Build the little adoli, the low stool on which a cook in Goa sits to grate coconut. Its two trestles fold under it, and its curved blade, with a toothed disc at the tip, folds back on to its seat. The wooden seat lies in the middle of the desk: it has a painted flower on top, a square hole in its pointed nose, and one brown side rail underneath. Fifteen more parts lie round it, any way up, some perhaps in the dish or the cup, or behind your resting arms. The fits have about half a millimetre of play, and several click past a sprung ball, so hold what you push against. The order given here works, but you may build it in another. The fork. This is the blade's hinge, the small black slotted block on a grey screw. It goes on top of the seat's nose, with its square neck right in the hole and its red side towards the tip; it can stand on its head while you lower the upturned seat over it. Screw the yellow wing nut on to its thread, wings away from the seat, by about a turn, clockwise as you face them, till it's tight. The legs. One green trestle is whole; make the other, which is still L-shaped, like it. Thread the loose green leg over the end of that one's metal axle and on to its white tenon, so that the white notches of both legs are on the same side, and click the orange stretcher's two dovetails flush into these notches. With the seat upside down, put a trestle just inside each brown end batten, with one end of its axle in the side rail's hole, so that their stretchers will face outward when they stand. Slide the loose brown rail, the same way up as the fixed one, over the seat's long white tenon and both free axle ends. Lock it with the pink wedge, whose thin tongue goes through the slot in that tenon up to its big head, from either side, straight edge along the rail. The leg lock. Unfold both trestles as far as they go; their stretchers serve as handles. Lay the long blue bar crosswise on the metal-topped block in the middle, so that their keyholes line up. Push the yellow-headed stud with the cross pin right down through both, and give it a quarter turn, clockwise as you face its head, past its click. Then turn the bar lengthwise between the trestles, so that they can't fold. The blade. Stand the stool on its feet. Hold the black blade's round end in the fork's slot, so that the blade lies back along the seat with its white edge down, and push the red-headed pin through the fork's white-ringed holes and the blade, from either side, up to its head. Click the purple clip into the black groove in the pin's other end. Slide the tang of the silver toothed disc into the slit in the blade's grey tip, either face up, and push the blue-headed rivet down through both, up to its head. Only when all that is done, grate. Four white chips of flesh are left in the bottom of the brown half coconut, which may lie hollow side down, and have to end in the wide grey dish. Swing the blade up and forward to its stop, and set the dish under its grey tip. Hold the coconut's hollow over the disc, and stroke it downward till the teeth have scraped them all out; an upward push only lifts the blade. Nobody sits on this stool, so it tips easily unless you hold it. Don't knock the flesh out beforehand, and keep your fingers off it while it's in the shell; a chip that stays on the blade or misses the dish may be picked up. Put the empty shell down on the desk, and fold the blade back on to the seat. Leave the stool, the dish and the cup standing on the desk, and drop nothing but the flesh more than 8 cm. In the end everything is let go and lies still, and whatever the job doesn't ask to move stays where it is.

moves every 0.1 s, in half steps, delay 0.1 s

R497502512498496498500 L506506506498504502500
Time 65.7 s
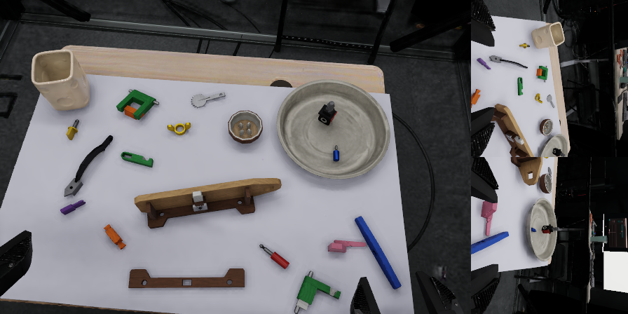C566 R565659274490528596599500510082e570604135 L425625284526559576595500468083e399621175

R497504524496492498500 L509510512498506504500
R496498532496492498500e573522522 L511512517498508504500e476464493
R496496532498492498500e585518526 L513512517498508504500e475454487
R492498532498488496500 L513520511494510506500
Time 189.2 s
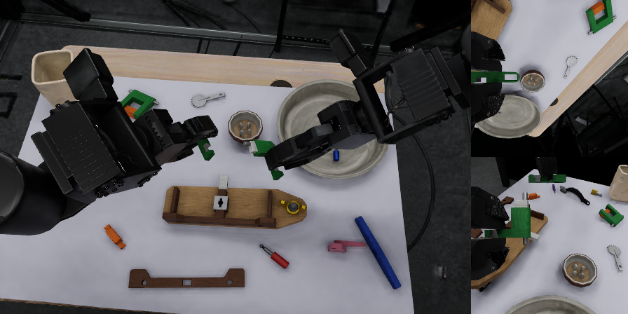C566 R518648313432573491569567527012e607577266 L488639320538580546575444535016e385584254

R489490525494510508490 L518478497506512494490
R489488525494510510490 L518478497508512494490
R493490516498506506490 L510486501504506496490
R500498506 L512484499504506496490
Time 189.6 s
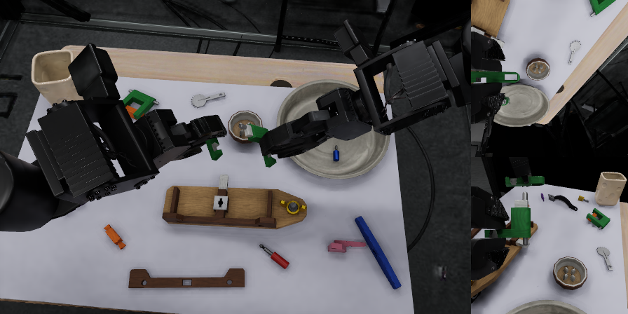C566 R516646318427568493566572520012e605579267 L492635319545577546576440526016e384583253

L516480497506510494490
L518478497508512494490
L514480499506510494490
L514482501506508494490
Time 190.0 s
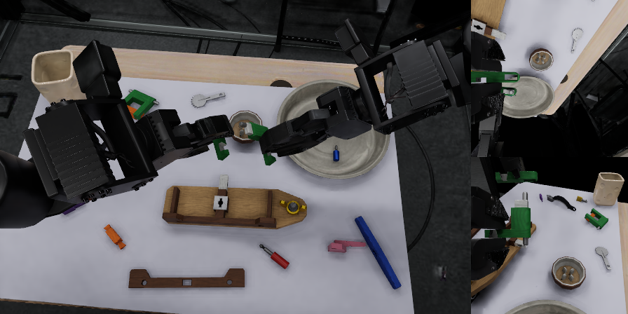C566 R515645318427568493566572520012e605579267 L495632318551573545575437518016e384583252

L512484501504506496490
L506490500
L508494500504504498490
L514496501504506496490
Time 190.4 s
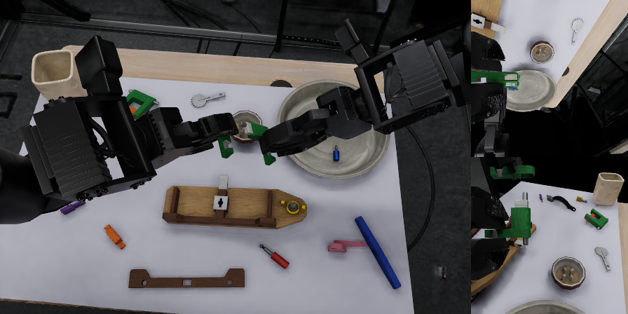C566 R515645319427568493566572520012e605579267 L497629318555571545574434513016e384582252

L514498499502506496490
L514500499
L514500499502504498490
L512500501
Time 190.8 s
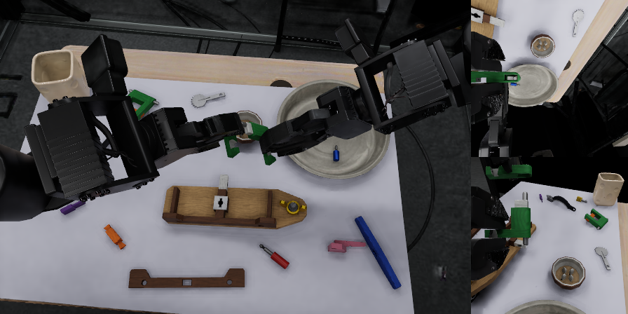C566 R515645319427568493566572520012e605579267 L500629317557569544573433510016e384583253

L506502500
L506504500
L506506500
L506508500
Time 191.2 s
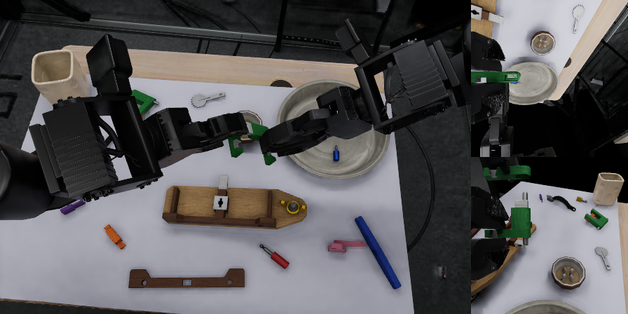C566 R515645319427568493566573520012e605579267 L501629318558568544573432509016e385583254

L506508500
L506508502
L506506502
L506506502
